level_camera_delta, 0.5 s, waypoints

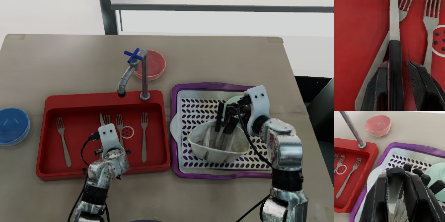R 210 641 411, -43 50 75, 90 15 41, 17. L -134 852 392, -25 72 64, 93 1 36, 21. Camera 885, 5 85 53, 100 -6 0

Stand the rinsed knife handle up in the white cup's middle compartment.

R514546523480508507483 L498518499499499500499
